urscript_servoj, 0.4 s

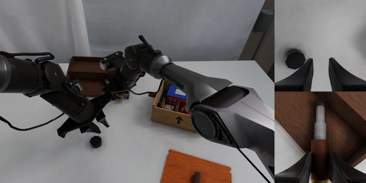R joints 17 154 -139 5 51 -11, 516 64 37, 37 34 -87, 67 -74 -1, 24. L joints -15 107 -60 -29 33 -28, 339 99 62, 20 -35 -91, 43 -81 41, 22. Camera 16 -10 485, 74 1 -67, 1 -100 -1
servoj([0.2971, 2.6864, -2.4211, 0.0958, 0.8816, -0.1956]) # right
rq_move(193) # right
servoj([-0.2603, 1.8672, -1.0438, -0.5004, 0.5706, -0.4868]) # left
rq_move(199) # left

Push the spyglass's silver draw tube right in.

servoj([0.3016, 2.5812, -2.2784, 0.0970, 0.7889, -0.1929]) # right
rq_move(255) # right
servoj([-0.0862, 1.7024, -0.9414, -0.6992, 0.6677, -0.1647]) # left
rq_move(255) # left
